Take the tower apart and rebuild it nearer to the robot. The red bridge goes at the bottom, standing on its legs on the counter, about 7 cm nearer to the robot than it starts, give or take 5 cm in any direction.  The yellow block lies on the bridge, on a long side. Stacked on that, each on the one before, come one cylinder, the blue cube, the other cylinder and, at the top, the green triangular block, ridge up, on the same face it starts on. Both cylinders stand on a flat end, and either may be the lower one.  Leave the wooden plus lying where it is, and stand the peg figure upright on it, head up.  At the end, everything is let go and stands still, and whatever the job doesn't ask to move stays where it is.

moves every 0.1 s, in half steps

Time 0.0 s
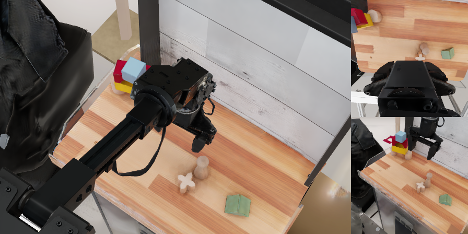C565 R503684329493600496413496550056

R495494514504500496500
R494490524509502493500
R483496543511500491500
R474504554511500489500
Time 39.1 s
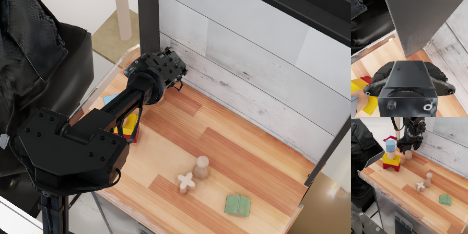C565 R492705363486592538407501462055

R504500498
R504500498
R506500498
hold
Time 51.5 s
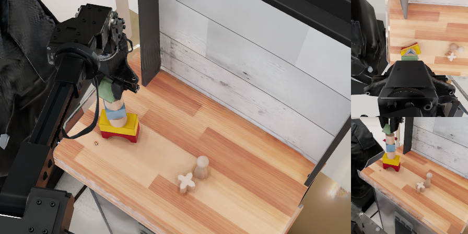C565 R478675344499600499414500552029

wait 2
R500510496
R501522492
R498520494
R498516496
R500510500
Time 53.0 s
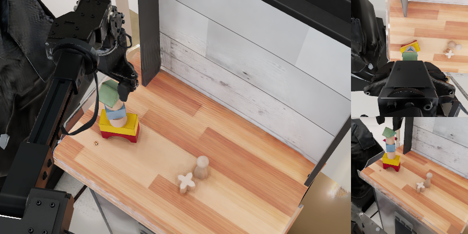C565 R478671344499600497414500551055

R514454495506506498500
R533476485502506498500
R548492474
R573510460
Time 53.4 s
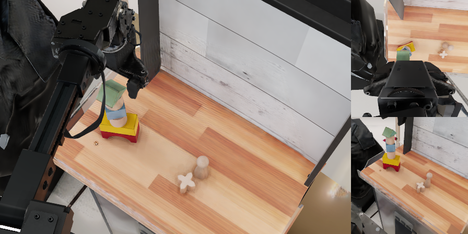C565 R483668341499600498414500550055

R588522451500508498500
R596542450498510498500
R599556446498512500500
R590568449498510500500
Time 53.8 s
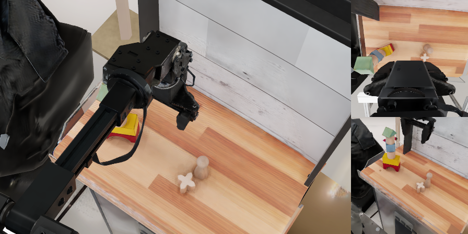C565 R498674334500600499414501552055

R586574451500510500500
R563578459498510502500
R547576468498510502500
R522568482
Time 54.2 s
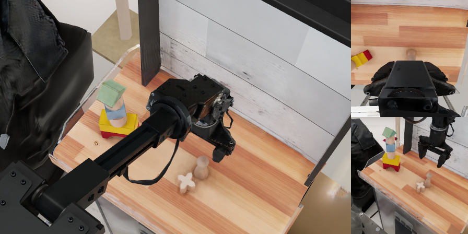C565 R512691327501600499417501555055

R509562487
R501546492
R500532494
R502514498
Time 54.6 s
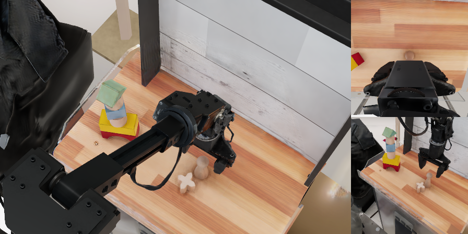C565 R513698326501600498417502555055

R502506498
R502502496
R502502496
hold
R502502496
hold
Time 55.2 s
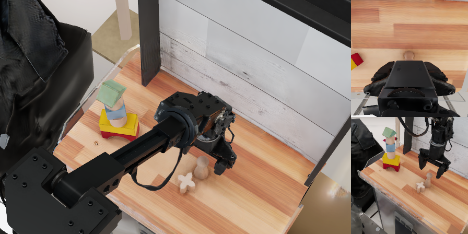C565 R513699326501600498417502556055

hold
hold
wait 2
R496510504500498500500
R494518506
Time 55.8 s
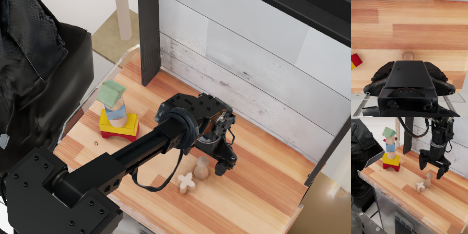C565 R513700326501600498417502556055

R492526501498496502500
R494530502
R494526502
R496518502
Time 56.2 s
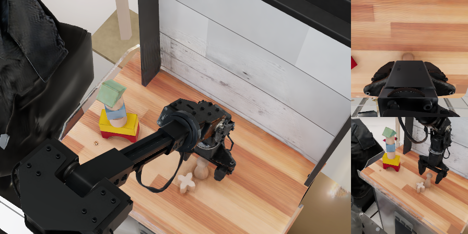C565 R513705325501600497417502555055

R496510502500500500479
R496506502500500500479
R496504504500500500467
R498502502500500500477
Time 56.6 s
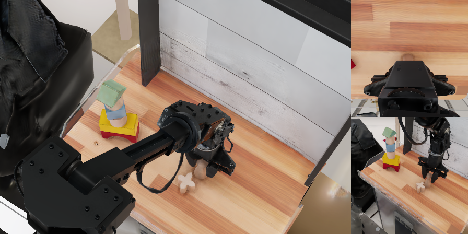C565 R513706325501600497417502555026

R496500504500498500487
R496500504500500500494
R498486506500500500494
R501470508502498498494
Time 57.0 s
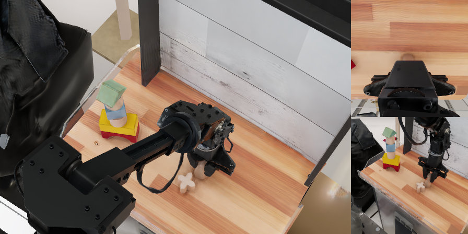C565 R513706325500600497417502555019

R501454508502498498504
R502444506
R504448506
R502456506
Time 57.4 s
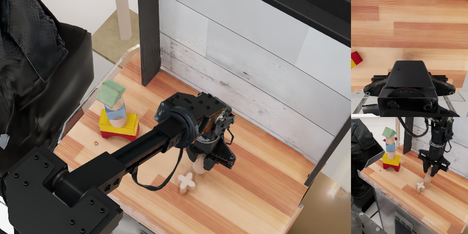C565 R513699325500600497416502555019

R494472498
R489486491
R479492482
R470496474
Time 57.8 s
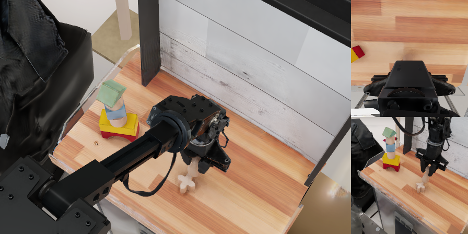C565 R510697322499600496416501554019

R476496478
R483498485504498498500
R491498493
R496494498
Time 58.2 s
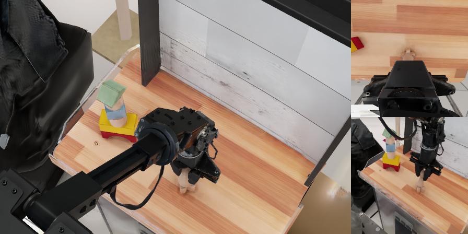C565 R507698319499600497416501554019

R502492502
R500494502
R500494502
R500494502
R502494502
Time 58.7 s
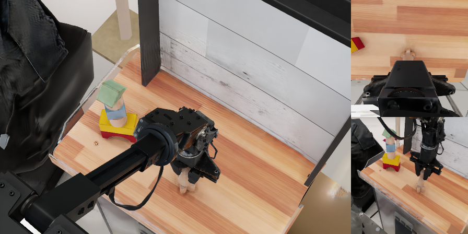C565 R507697319500600497416501554019

hold
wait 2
R498510500496500496500
R498520500493502491500
R496522498492500495500
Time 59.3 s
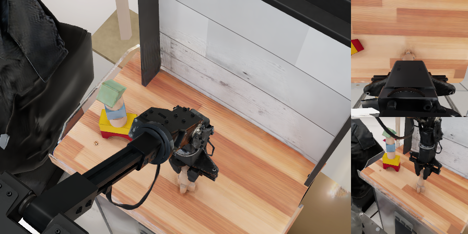C565 R507698320504600497416504554019

R496518498
R498514496
R500510496
R500508496498500500537
